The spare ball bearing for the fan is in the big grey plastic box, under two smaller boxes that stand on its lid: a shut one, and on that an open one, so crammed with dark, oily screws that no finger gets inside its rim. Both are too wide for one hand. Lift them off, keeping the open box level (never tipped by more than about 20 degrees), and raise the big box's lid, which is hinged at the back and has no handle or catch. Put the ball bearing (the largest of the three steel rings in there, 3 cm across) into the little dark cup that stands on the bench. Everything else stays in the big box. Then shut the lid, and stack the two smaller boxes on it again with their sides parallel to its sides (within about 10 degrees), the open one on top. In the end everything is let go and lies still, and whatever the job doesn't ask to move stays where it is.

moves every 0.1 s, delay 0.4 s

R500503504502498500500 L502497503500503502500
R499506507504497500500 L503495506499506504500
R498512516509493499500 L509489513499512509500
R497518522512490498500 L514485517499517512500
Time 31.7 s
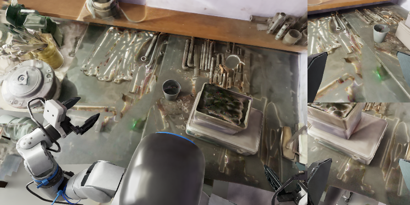C564 R579633270490558581599504509082e570630208 L451635312562525575578494438082e431654257

R491524528512486497500e492526503 L525485519498522514500e483458522
R486527531511483494500e493523505 L533487518497523514500e488457525
R479529533509482492500 L548492511497524510500
R477530534508482491500 L555496506499523507500
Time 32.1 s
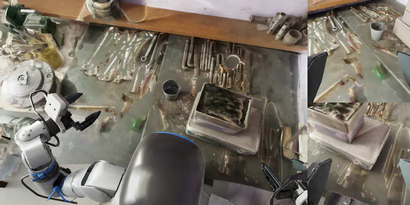C564 R579637275482548586598504518082e569637209 L455631316569533564567502426082e428646262

R475532535507484489500 L559506497498520504500
R475532535508487489500 L560512493498518503500
R478530532508490490500 L559517488498515501500
R480526529508492490500 L557520486498514501500
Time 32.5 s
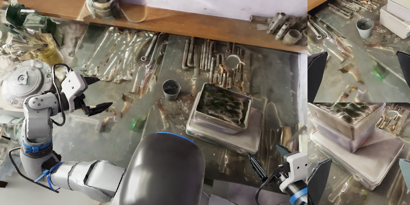C564 R574646285470540586594496534082e567644211 L468628320578543545546508412082e425636271

R485518521506494492500 L555522484498512499500
R489511514504495495500 L554522485498511499500
R494503507502497497500 L554524484498509497500
R496499503502498498500 L555527484498508497500
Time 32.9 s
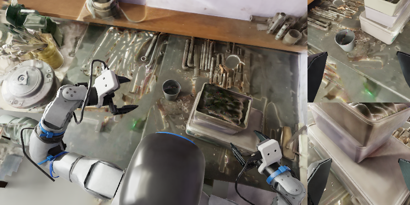C564 R567657296464536586588483544082e566651216 L488632318584545530529508405082e428633280

R497496502 L556532484499505497500
R497495501 L555533486502501497500
R497496501 L550536489505495498500
R497496501 L545534494510490499500
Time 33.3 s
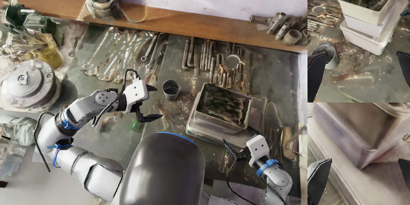C564 R565660299462536585586479547082e565653219 L510640313589542519518507402082e435637289

R498496501 L534527499513487500500
R498497501 L527522501515485501500
R499498501 L516512504513487501500
L510506503511490501500
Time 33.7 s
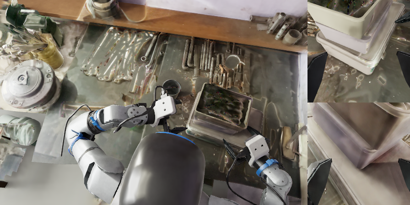C564 R564660299462536585585478547082e565653219 L528653309589539525523509403082e448648295

L503500504507494500500
L502497502505498499500
L501494502503500498500
L502493501503500498500
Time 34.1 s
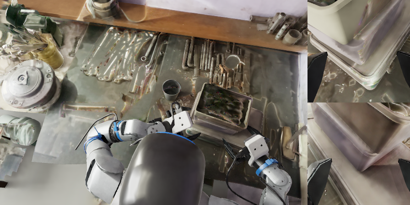C564 R564659300462535585585477548082e565653219 L533659309583537541535521409082e456655295

L502492501
L502493501
L502493501
L501494501
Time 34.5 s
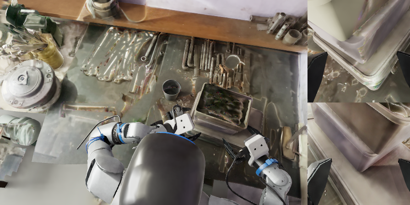C564 R564659300462535585585477548082e565653219 L534660309582537543537523410082e457656294

L501496500
hold
hold
hold
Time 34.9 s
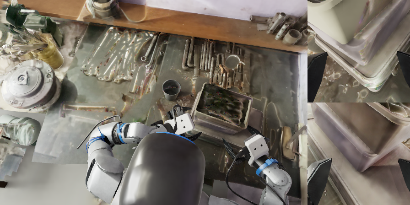C564 R564659300462535585585477548082e565653219 L534659310583535544537524410082e458656294

hold
R499501502500501500500 L501502501500499500500
R498503504500503500500 L503503502500497500500
R496505508500505500493 L507506505500494500494
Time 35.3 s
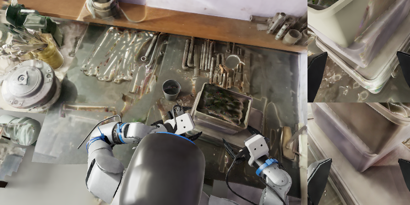C564 R564659300462535585585477548082e565653219 L534658310583535544537524410082e458657294

R494507511499506501493 L509509506499493501494
R493507511499505501494 L509509507499494502495
R493506510499503501500 L508508507500495502500
R491504507499500501500 L508506503499498501500
R489501505500498501500 L508504498499501500500
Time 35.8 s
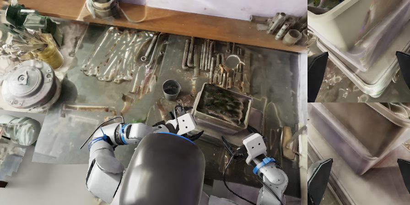C564 R563660302466534588587476543076e565654220 L536659311581533548542524412077e461658294

R484499503501495502500 L510501492497504499500
R477497503502492503500 L512500486496506498500
R474492503503490504500 L514496483496508497500
R471488503504488504500 L515492481496509495495
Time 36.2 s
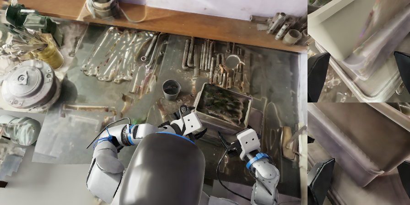C564 R561661305468535588588477541074e564656222 L539661312579535551545524414075e465659294

R470479504505487504493 L514484483496509494492
R469471505506487503493 L512475485496508493493
R462463510507485502493 L506467490496508493490
R457456514508484501490 L500461495497507493490
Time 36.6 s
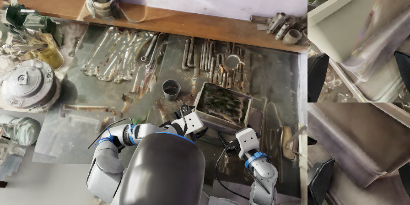C564 R561661306470535589589477540076e565656223 L539661313577535553547525415076e466659294

R447460518508482502490 L491464500498506492490
R440469518506482503504 L485472501497506493504
R434479518505481503500 L480480502497506493500
R432482517505482503500 L479483502497506492490
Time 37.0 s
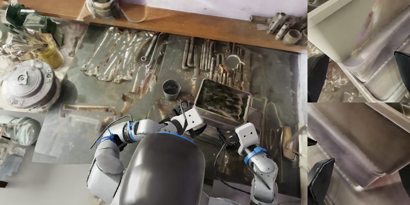C564 R559656310469535588589478541075e567656229 L537655317576536555549525416075e466657295

R430485515505482503500 L478485501498506491490
R430485514506482504500e489501540 L479483502499507491504e461490488
R429484512507482504500e486501538 L478481501501507490500e461489484
R427484511507482504500 L478480501502507490500
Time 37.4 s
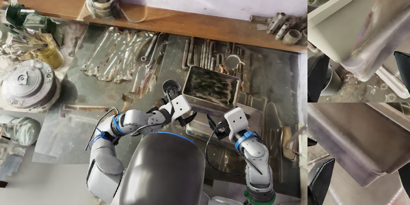C564 R547651318464536586586478545074e569655243 L525651324573536558553525419075e457653296

R426485508506483505500 L478480500503507489500
R426483507507483505500 L479477500505508489500
R426482504507483506500 L479476499505508489500
R426481502507484506500 L479474498506508489500
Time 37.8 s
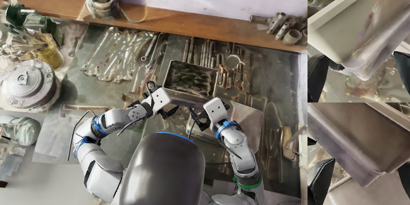C564 R533652324460537584584477550074e565656255 L510653329570538561556524421074e443650290

R425480499507484506500 L478474495507508490500
R424481496507483506500 L478474494509508491500
R424482492507482507500 L478475491510508492500
R424483489507482507500 L479476489510508493500
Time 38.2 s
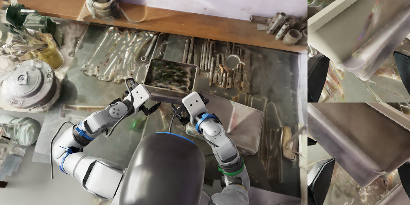C564 R518654329457537582581477553074e557657264 L495654333567539563560522423074e433647278

R426486484506482507500 L481480486510507493500
R428489481506481507500 L483483483511507494500
R434496478506480507500 L488491480511506494500
R439502476506480508500 L493497480511505496500
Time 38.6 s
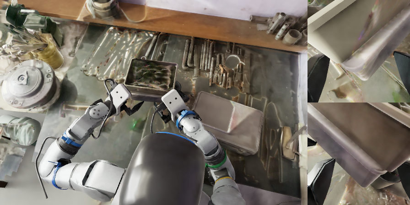C564 R503656330452537580578477558074e548658268 L479656333564539567565520426074e428647266

R447507476505480508500 L502504481511505497500
R453510477505481508500 L507508483510506497500
R460510480505483508500 L514509487510507497500
R463509481505484508500 L518509489509509497500
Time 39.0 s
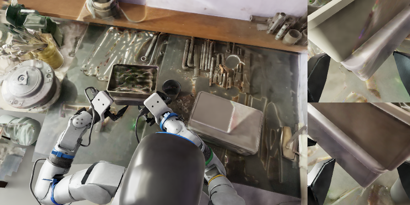C564 R490661328446536576574477564073e543660268 L466661329559536573571519433073e429649254

R467504483505486508500 L522504492509510497500
R468499484505486507500 L523501494509510496500
R469494485505487507500 L524496495509511496500
R469491486505488508500 L524493496509511496500
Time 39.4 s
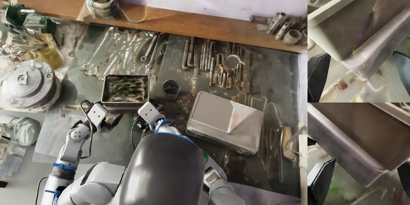C564 R486672326441535572570477568073e544662264 L462672325553536577575521438073e433653246

R469490485504488508500 L523492495508512496500
R470490485503488507500 L523492495507512496500
R472490485502489506509 L521492494506511496514
R475494484501489505500 L519495494504509497500
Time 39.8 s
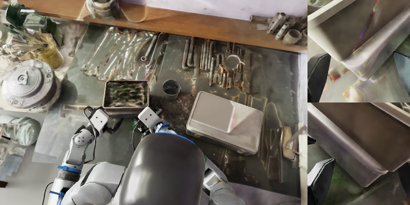C564 R485679326440535572569477569073e545663262 L462678325552536577576522439073e435655244

R481496486500492503514 L513496493502507498500
R488499489499494502500 L507498494501505500494
R497499491499496500500 L500498494501504500500
R505500494500498499500 L495499492500503501500
